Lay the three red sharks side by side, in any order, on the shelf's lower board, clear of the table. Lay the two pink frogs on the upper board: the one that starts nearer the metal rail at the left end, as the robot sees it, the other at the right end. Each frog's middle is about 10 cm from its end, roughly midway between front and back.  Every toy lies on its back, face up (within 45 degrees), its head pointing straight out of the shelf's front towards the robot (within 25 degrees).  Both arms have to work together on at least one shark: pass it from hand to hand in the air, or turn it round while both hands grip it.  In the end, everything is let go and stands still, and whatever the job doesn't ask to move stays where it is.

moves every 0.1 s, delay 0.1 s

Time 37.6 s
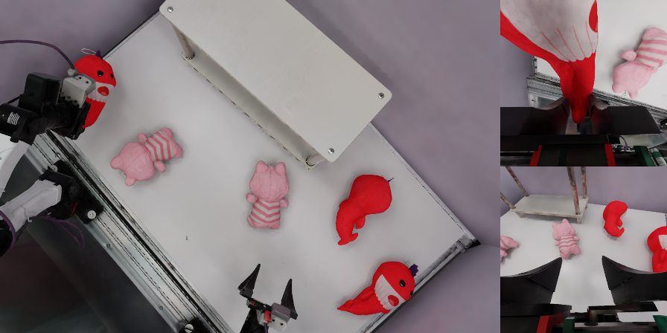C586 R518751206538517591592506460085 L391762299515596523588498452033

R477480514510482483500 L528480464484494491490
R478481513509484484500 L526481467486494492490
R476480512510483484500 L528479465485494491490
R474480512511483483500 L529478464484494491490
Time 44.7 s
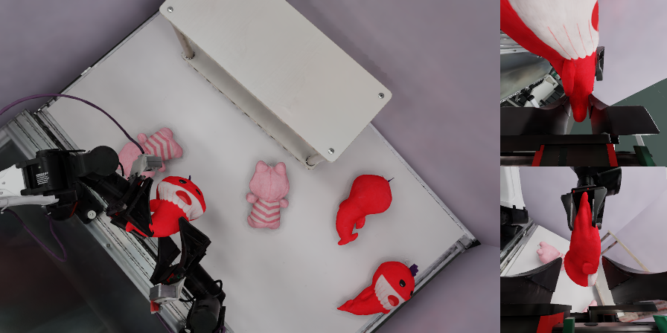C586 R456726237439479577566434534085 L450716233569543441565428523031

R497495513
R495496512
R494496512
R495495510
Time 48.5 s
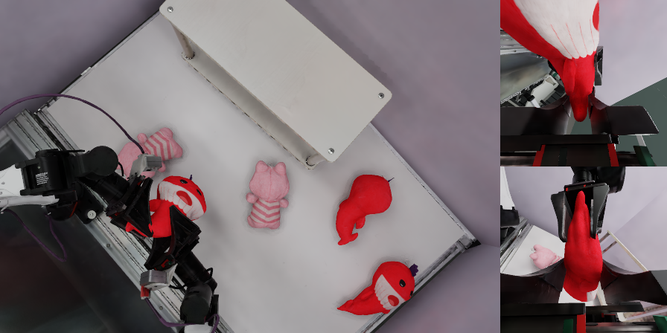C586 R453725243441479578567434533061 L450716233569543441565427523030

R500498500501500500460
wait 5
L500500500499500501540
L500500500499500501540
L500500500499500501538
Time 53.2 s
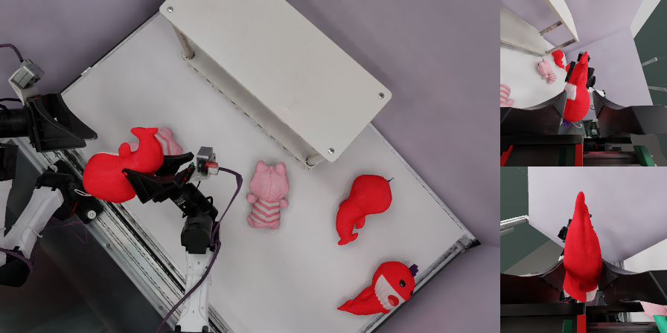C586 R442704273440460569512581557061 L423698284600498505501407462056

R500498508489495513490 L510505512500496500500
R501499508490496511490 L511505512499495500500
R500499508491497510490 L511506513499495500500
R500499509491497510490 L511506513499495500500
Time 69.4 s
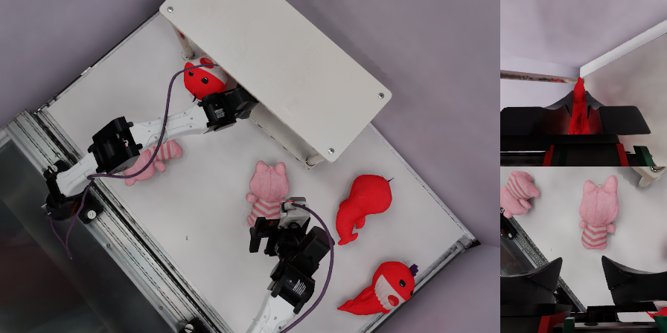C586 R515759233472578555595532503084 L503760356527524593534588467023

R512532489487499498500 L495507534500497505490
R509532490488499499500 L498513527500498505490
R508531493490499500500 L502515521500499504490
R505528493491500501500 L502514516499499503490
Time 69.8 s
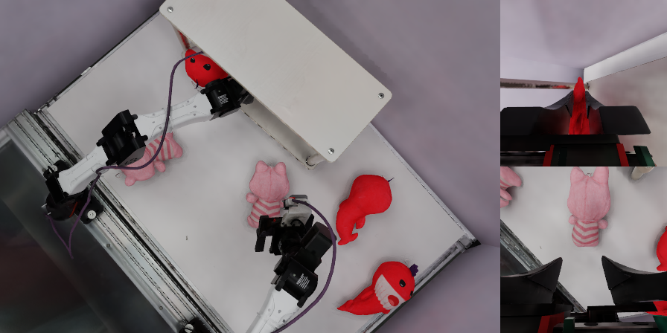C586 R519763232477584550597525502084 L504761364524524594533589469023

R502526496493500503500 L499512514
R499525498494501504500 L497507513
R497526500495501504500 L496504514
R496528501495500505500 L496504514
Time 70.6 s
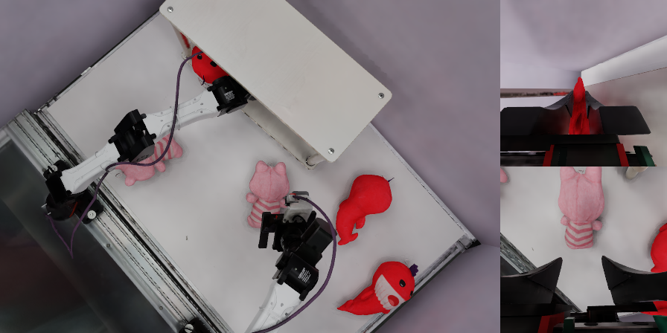C586 R521767234479585549598522503084 L507766367524525594532589468023

R491526495493501507500 L493503510
R491525495493501507500 L493501509
R491524494493501507500 L493500509
R491524494493501507500 L493501509
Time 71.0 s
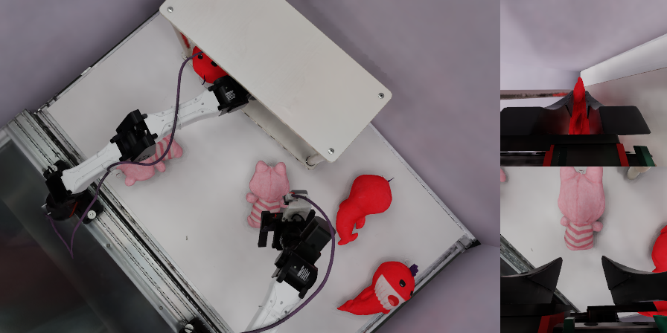C586 R521767234480585549598522503084 L507766367524525594531589468023

R491524494493501507500 L493501509
R491524494493501507500 L493501509
R491524494493501507500 L493501509
R491524494494501507500 L493501509
R491522494494501507500 L493501509
R493515495496501505500 L493501509
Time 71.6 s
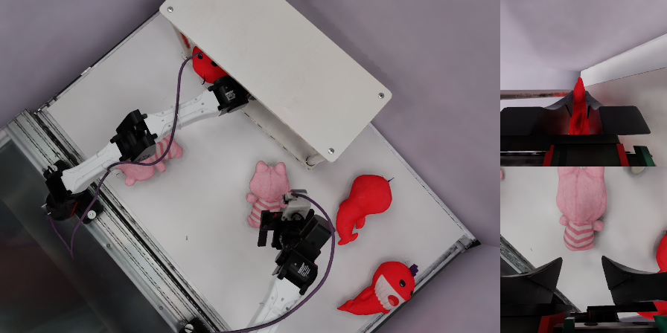C586 R520772233477586546597525502084 L507766367524526594531589468023

R495506498498501504500 L493501509
R495503499499501503500 L494501507
R495503499499501503500 L495501506
R495503499499501503500 L496501506
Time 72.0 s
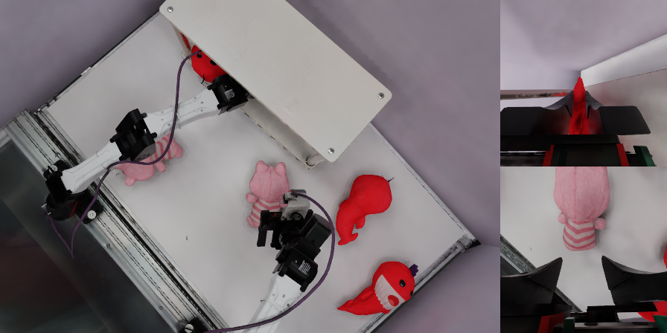C586 R520772233477586545597525502084 L506766368523525594531589468023

R496504498499501503500 L496501506
R496503498499501503500 L496501505
R496503498499501503500 L496501505
R496503499 L496501505
R496503499 L495501505
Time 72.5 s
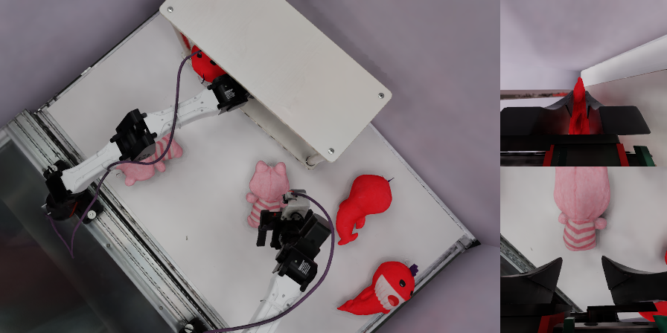C586 R520773233477586545597526501084 L506766368523525594531589468023

R496503498 L496501505
R497503498 L496501505
R497503499 L496501505
R497503499 L496501505
R496503499 L496501505
R497503499 L497502505501499500540
R497503499 L498504503500499500540
R497503499 L499504502500500500540
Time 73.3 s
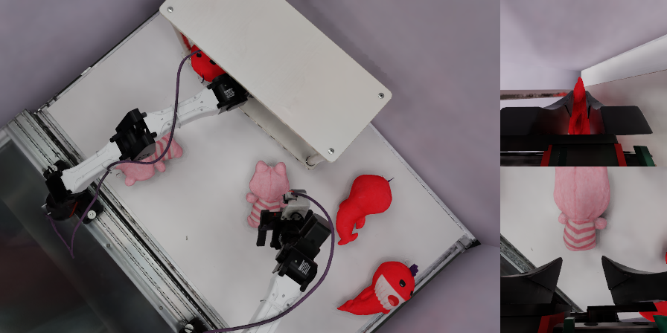C586 R520773233477586545597526501084 L506766369523525594531590468059

R497503499 L500503501500500500525
R497503499 L500503501500500500521
R497503499 L500503501500500500514
R497503499 L499502497
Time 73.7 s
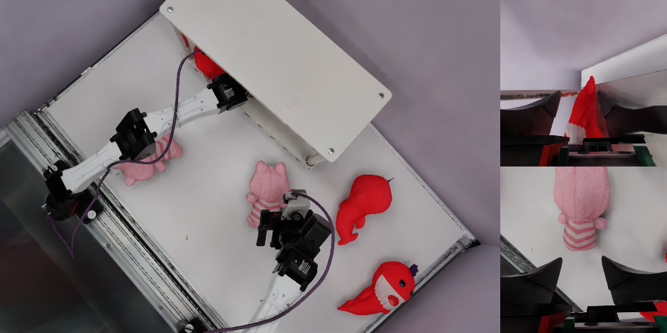C586 R519773233476586545597526501084 L506766369523525594530590468083

R497502499 L498502493
R497501499 L496502486
R498500498 L496497479
R498500498 L495491474
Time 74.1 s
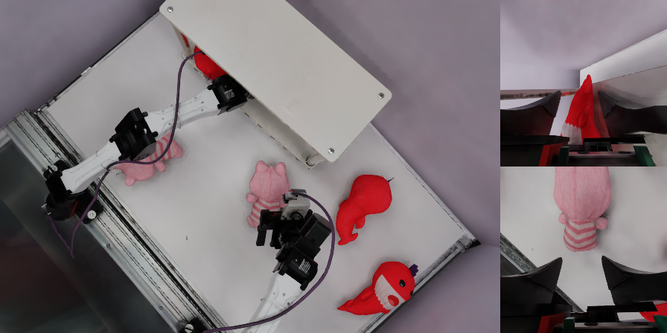C586 R519773233476586545596527500084 L504769368522526594529590468082

R498500499 L495491474
L498490473
R499500499 L500490478501499497500
L499489480501499496500
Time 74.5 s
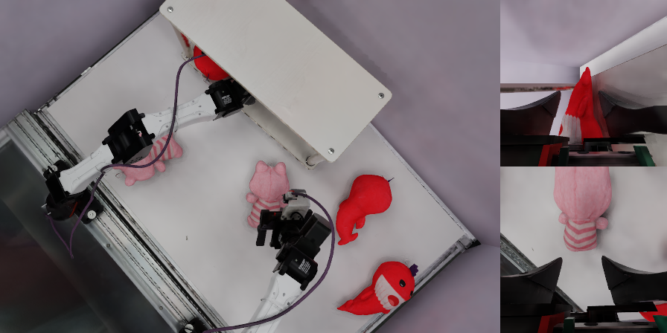C586 R519773233476586545596527500084 L503769363522527594528591468083

L498489482501499496500
L497489481500499497500
L498488481500499497500
L499488480500499497500
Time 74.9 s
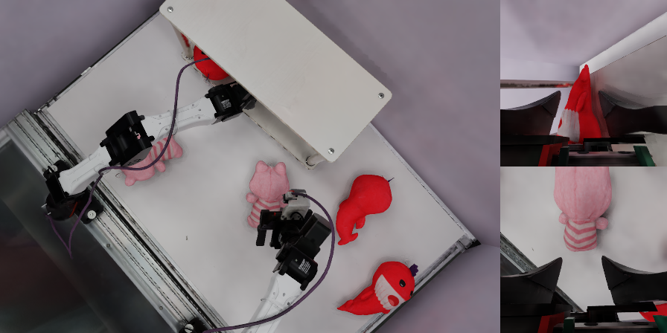C586 R519773233475586545596527500084 L503769361522526594528590468083

L498488481500499497500
L498488484500499497500
L498488487500499497500
L498487489501499497500
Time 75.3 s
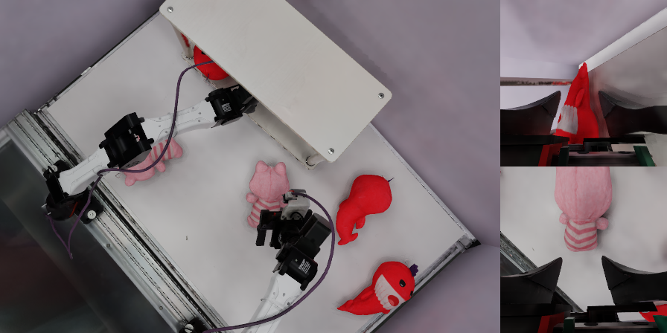C586 R519773233475586545596528501084 L503769358522526594528590468083

L498487490501499497500
L498487490501499497500
L498488490500499497500
L498487490500499497500
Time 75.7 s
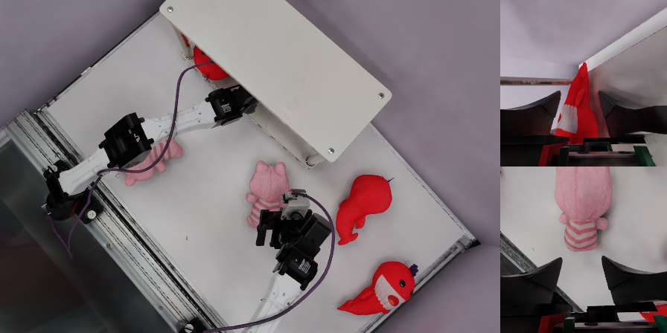C586 R519773233475586545596528500084 L502769358521526594529590468083

L498488490500499497500
L499487490
L499488490
L498487490
L499487490
L499488490
L499487490
L499487490
L499488490
L499488490
L499487490
L499487490
L499488490
L499487490
L499487490
L499487490
L499487490
L499487490
L499488491
L499488494
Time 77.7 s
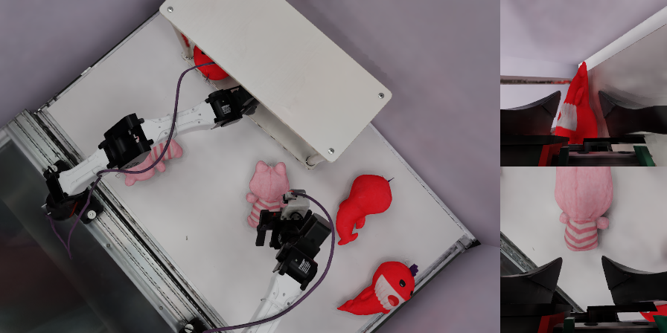C586 R519773233475586544596528500084 L503768356522527594529590467083

L498490499
L497495502
L496498502
L496498503
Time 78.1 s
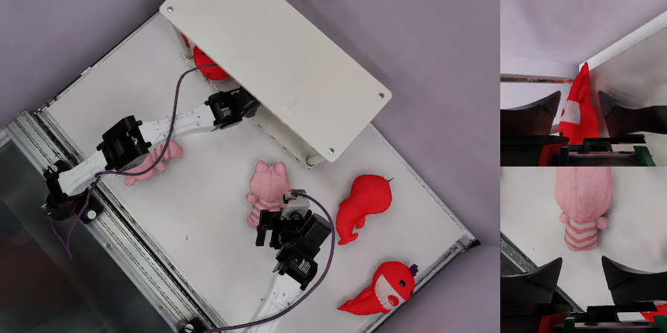C586 R519773233475586544596528500084 L503766355522526594531590468083

L496498503
L497497503
L497496503
L495494490
L492491478501499500500
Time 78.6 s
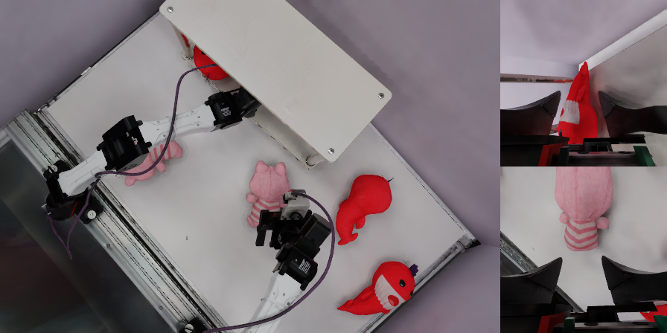C586 R519773233475586544596528500084 L503767355522527594530590468083

L488487465500499502500
L489479458500500502500
L488476459499499502500
L482482461499498503500
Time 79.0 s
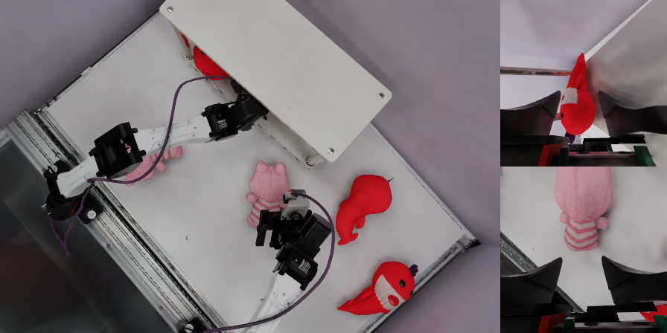C586 R519773233475586544596528500084 L500763342523529593526590466083

L476491464498497505500
L471501463497497507500
L477505474498497506500
L477505474498498506477
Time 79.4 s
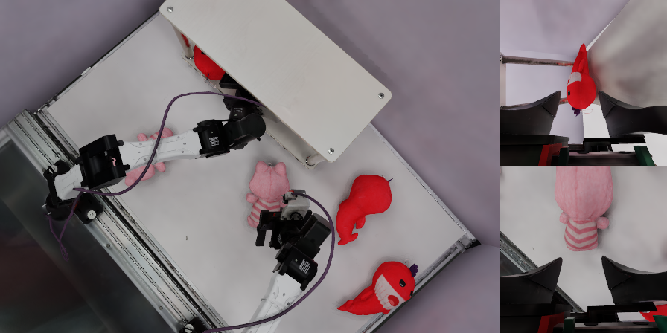C586 R519773233475586544596528500084 L494760330521532592522590463083

L474504473499498506477
L469505467498498508482
L476502474499497506500
L477501473499498505500
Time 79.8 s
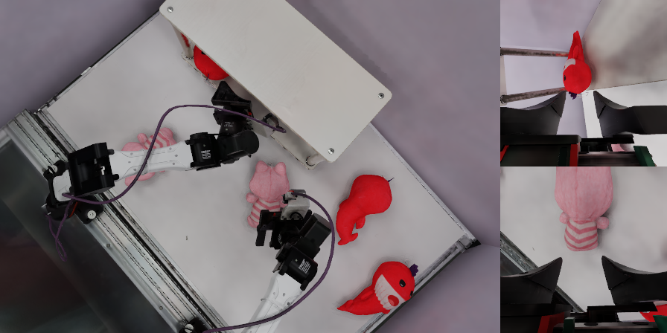C586 R519773233475586544596528500084 L488761320520536591517591461060

L473504473499497506500
L465509469499498509500
L472506477500497507500
L472505475500498507500
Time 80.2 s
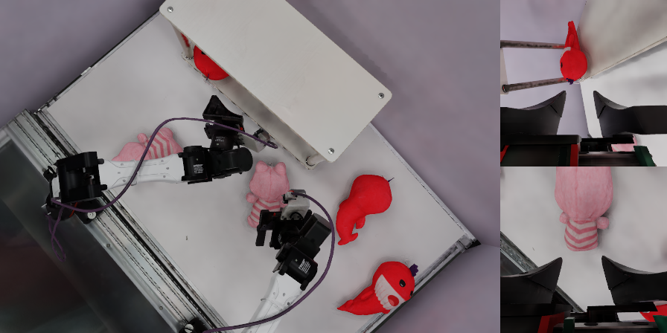C586 R519773233475586544596528500084 L481761311519539590512590459060

L470505475501498507500
L464508470500498509500
L470506477501498508500
L471505476501499507500
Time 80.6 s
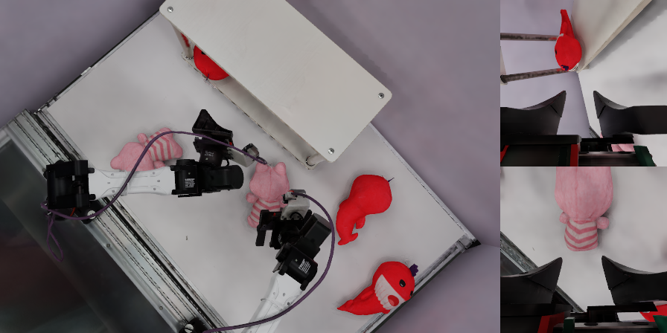C586 R519773233475586544596528500084 L474762302518541589508590457060

L467506477502499508500
L461508472502499509500
L469505480502499508500
L470505478502499507500
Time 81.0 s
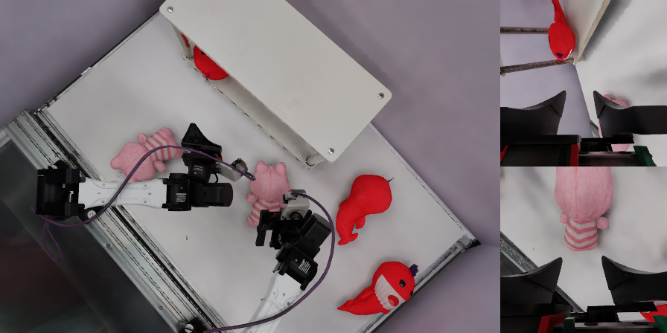C586 R519773233475586544596528500084 L467763293518543588503590456060

L467506478502499508500
L461507474503500510500
L466505481503500509500
L466504479504500509500
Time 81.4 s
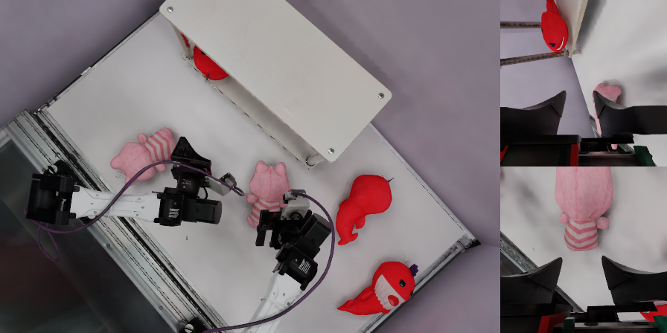C586 R519773233475586544596528500084 L459765284519545587498589454060

L465504480504500508500
L460505477504500510500
L466504483504501509500
L466503481503501509500
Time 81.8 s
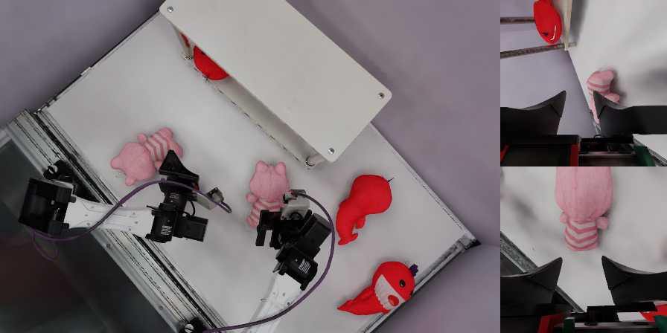C586 R519773233475586544596528500084 L451767275519545587493589455060

L463503481503501509500
L459505477503501510500
L465505482502500510500
L463506482502500511500
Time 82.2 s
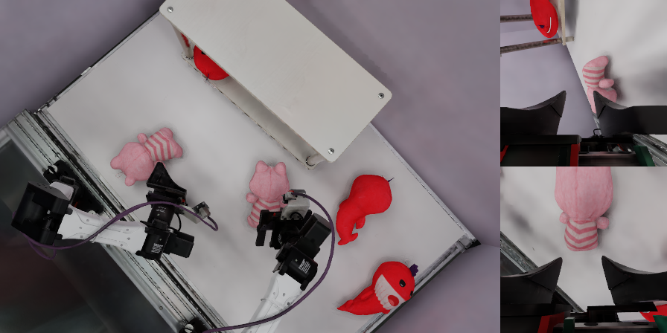C586 R519773233475586544596528500084 L443767267522545587489589457060

L460506483502499511500
L454507479503500513500
L462505483503500512500
L461504484504499512500
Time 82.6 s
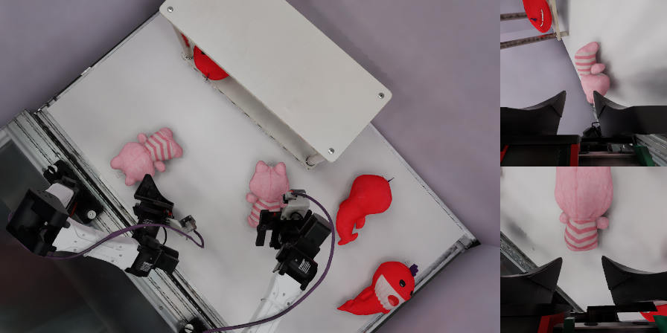C586 R519773233475586544596528500084 L435769259523547585484588456060

L458504487505498512500
L451505485506499514500
L460504489507499513500
L460504491508498513500
